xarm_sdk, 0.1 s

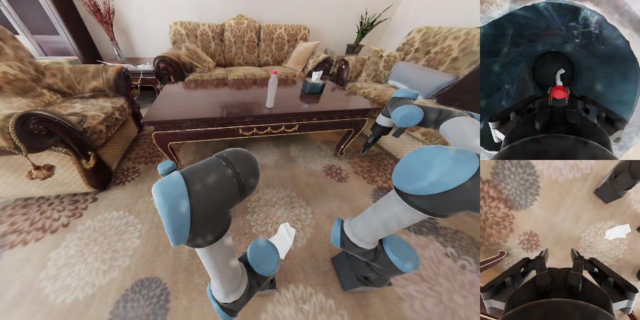R 460 -360 472, 0 -1 -100, -58 82 -1, 51. L 295 637 203, -9 -7 -99, -59 -80 11, 27. Camera -164 346 972, 74 -3 -68, -3 -100 1
right.set_servo_cartesian([460.3, -359.9, 472.4, -179.6, 0.0, -144.9])
right.set_gripper_position(509)
left.set_servo_cartesian([294.5, 636.8, 202.9, 173.8, 2.0, -36.3])
left.set_gripper_position(275)

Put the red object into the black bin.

right.set_servo_cartesian([460.3, -360.0, 472.3, -179.6, -0.1, -144.9])
right.set_gripper_position(508)
left.set_servo_cartesian([284.7, 630.1, 108.3, 168.4, 4.0, -36.6])
left.set_gripper_position(1)
